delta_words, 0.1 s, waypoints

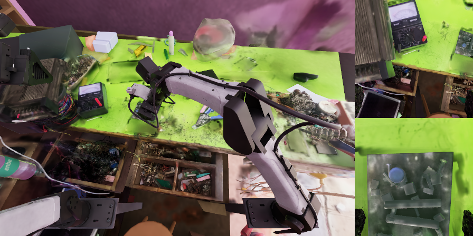R -121 521 344, -42 90 9, 26 3 97, 93. L -337 240 241, 1 88 47, 100 -1 0, 94. Camera 544, 1 87 50, 100 -1 0

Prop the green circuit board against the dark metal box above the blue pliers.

R left 8 down 10 tipaway 1 tipleft 1 open 1 L right 0
